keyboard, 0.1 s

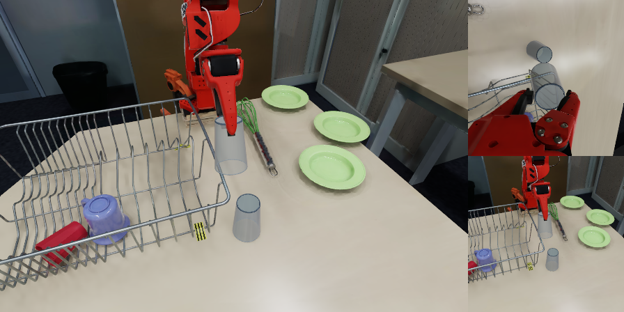R -7 201 293, 8 93 -37, 20 -38 -90, 38. Camera 382, 1 66 75, 100 -1 0

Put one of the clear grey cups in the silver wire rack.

> a14 f4 s2 i1 e2 x38
